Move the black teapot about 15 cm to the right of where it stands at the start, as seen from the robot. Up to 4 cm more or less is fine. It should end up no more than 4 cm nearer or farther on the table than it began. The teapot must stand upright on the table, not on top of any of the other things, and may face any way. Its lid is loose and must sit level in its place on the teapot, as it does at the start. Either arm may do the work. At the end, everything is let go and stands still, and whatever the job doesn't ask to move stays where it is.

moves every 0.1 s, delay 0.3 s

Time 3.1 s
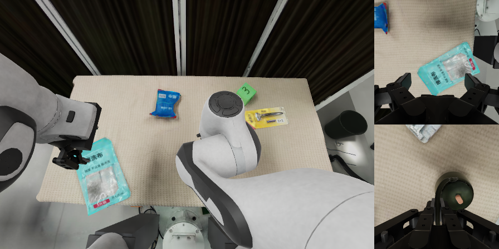C568 R518669295500600500534500406006e545532209 L433623284497600500494500400085e426539166

R507474500
R510475499
R507489499
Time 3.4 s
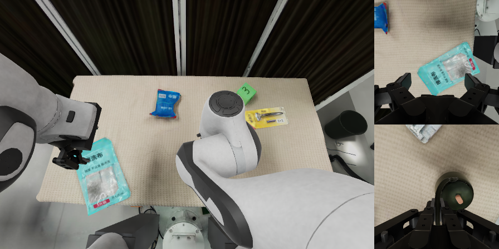C568 R518667296500600500534500406006e545532208 L433623284497600500494500400085e426539166

R503496500
hold
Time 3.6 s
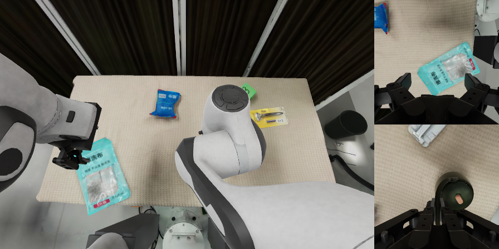C568 R520661295500600500534500406006e544532202 L433623284497600500494500400085e426539166

hold
hold
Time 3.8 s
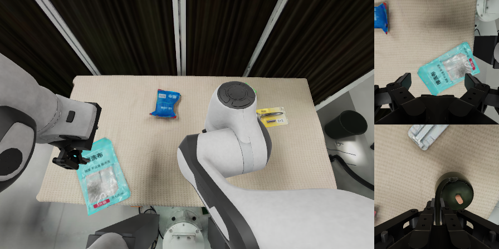C568 R521660295500600499534499406006e544532201 L433623284497600500494500400085e426539166

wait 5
R503499499
R505498499
R519497499
R531496499
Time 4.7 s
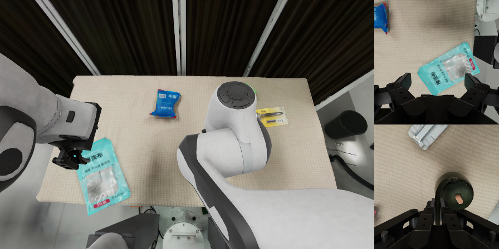C568 R521660296500600500534500406006e544532200 L433623284497600500494500400085e426539166

R539497499
R537498499
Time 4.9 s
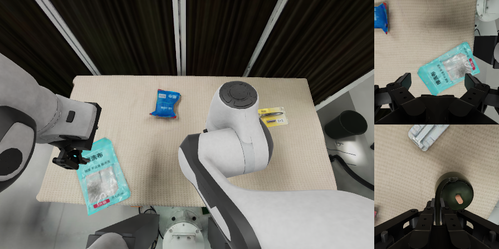C568 R523659295500600500534500406006e545531199 L433623284497600500494500400085e426539166

R533501499
R535502499
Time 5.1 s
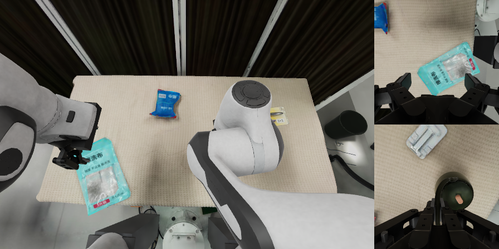C568 R529659296500600500534500406006e545531198 L433623284497600500494500400085e426539166

R536505499
R532507499
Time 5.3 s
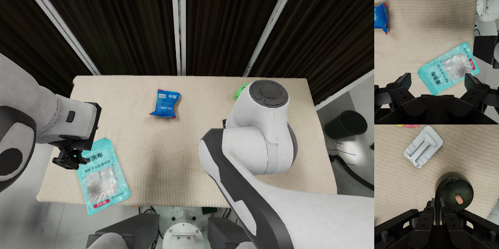C568 R536659295500600500534500406006e546531197 L433623284497600500494500400085e426539166

R521506500
R514509501
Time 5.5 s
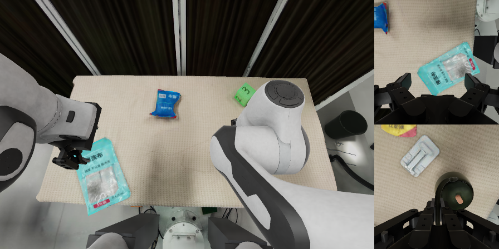C568 R545659295499600499534500406006e547531197 L433623284497600500494500400085e426539166

R511511501
R513512500
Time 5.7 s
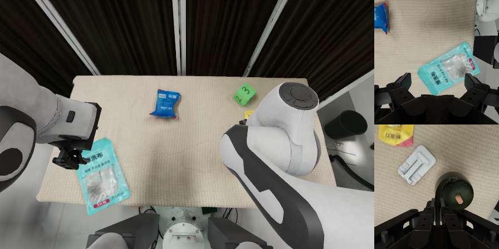C568 R550661295500600500534500406006e548531198 L433623284497600500494500400085e426539166

R509508500
R503506501
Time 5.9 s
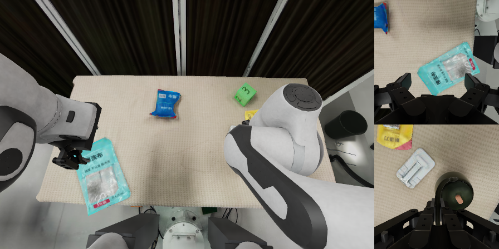C568 R552662295500600500534500406006e548531199 L433623284497600500494500400085e426539166

R501507501
R502509500
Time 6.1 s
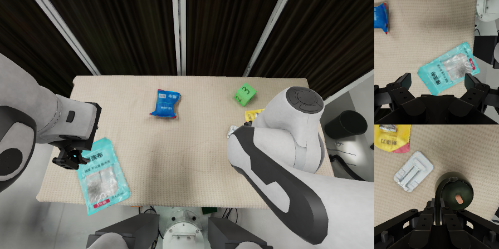C568 R554664295499600500534500406006e549531201 L433623284497600500494500400085e426539166

R503509500
R503508500
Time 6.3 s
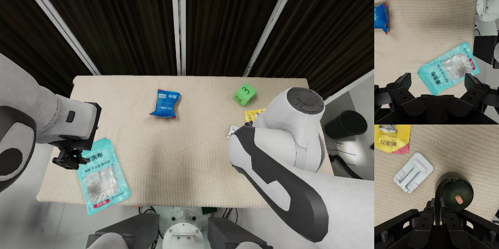C568 R554665295499600500534500406006e549531202 L433623284497600500494500400085e426539166

R502508501
R501507501
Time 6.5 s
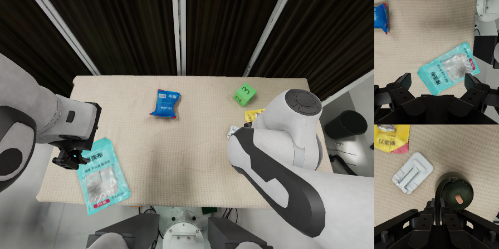C568 R555667295499600500534500406006e550531203 L433623284497600500494500400085e426539166

R501504500
hold
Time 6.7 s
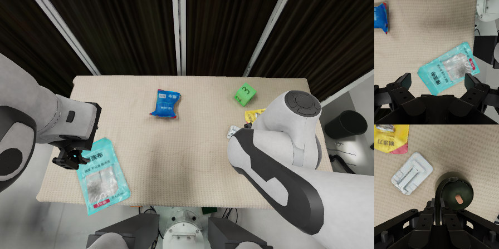C568 R555668295499600500534500406006e550531204 L433623284497600500494500400085e426539166

hold
hold
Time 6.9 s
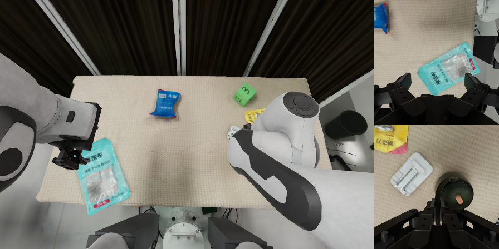C568 R555669295499600500534500406006e550532205 L433623284497600500494500400085e426539166

R501500500500500499540
R501499500500500499540
R500494500500500500540
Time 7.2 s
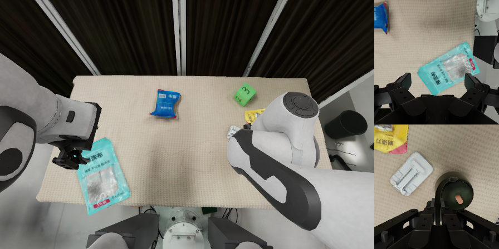C568 R555669295500600500534500406006e550532205 L433623284497600500494500400085e426539166

R500492499500500500534
R500480499500500500526
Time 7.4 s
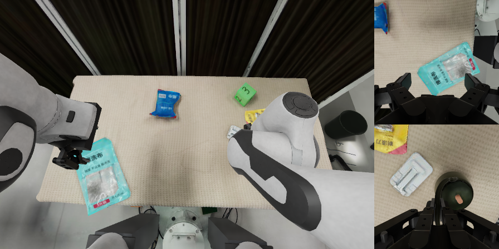C568 R555669295500600500534500406017e550532205 L433623284497600500494500400085e426539166

R500471499500500500517
R499466498499500501508
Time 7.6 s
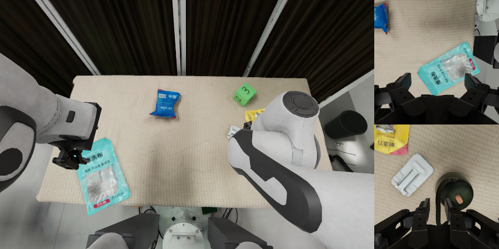C568 R555667295500600500534500406030e550531204 L433623284497600500494500400085e426539166

R498469498
R498486499
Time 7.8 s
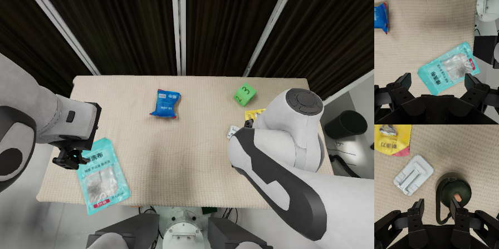C568 R555661296501600501534500406052e548531199 L433623284497600500494500400085e426539166

R499497499
R499504498
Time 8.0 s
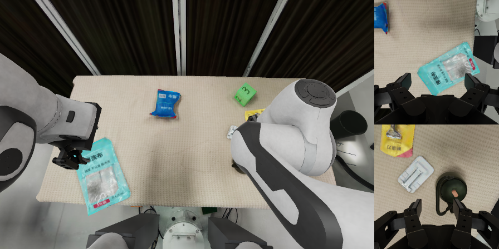C568 R555654295501600500534500406052e547531194 L433623284497600500494500400085e426539166

R499503500
R499502501
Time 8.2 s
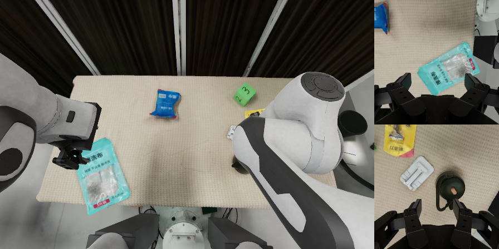C568 R555653295501600500534500406052e547531192 L433623284497600500494500400085e426539166

R499502500
hold
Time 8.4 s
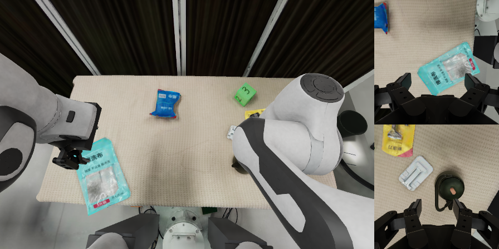C568 R555653295501600500534500406052e547531192 L433623284497600500494500400085e426539166

hold
hold
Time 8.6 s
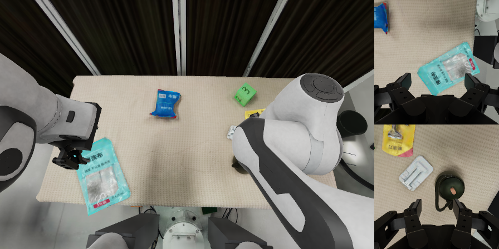C568 R555653295500600500534500406052e547531193 L433623284497600500494500400085e426539166

hold
hold
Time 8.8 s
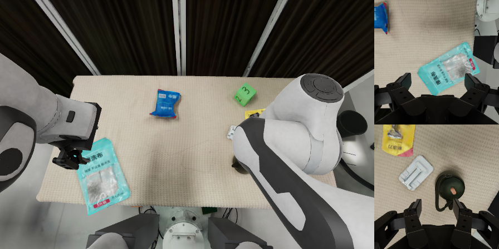C568 R555653295500600500534500406052e547531193 L433623284497600500494500400085e426539166

hold
hold
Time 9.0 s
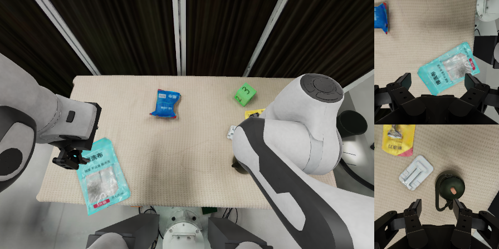C568 R555653295500600500534500406052e547531193 L433623284497600500494500400085e426539166

hold
hold
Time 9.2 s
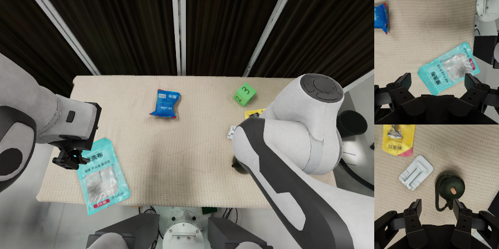C568 R555654295500600500534500406052e547531193 L433623284497600500494500400085e426539166

hold
hold
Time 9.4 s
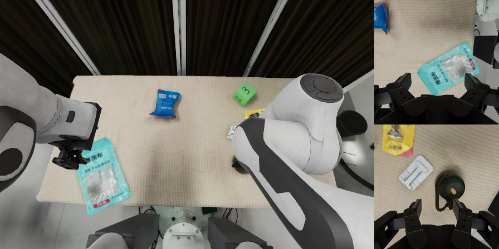C568 R555654295500600500534500406052e547531193 L433623284497600500494500400085e426539166

hold
hold
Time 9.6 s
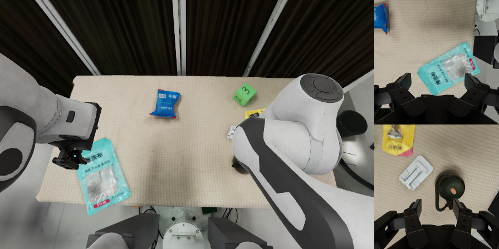C568 R555654295500600500534500406052e547531193 L433623284497600500494500400085e426539166

hold
hold
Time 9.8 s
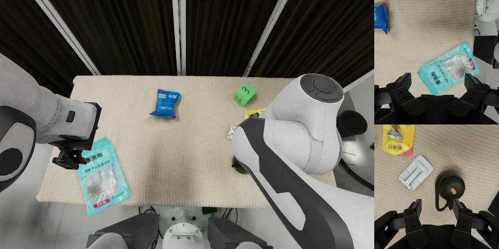C568 R555654295500600500534500406052e547531193 L433623284497600500494500400085e426539166

done
